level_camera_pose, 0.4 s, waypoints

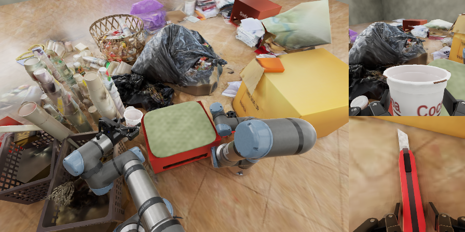R 366 998 571, 43 90 -3, 34 -19 -92, 47. L -204 635 435, 46 34 82, 87 0 -49, 79. Camera 1016, -1 81 59, 100 1 0
R591749393543590497534481408047 L449659359546534582587500451079

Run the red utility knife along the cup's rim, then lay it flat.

R591750393543590497534481408007 L449659359546535582587499451039
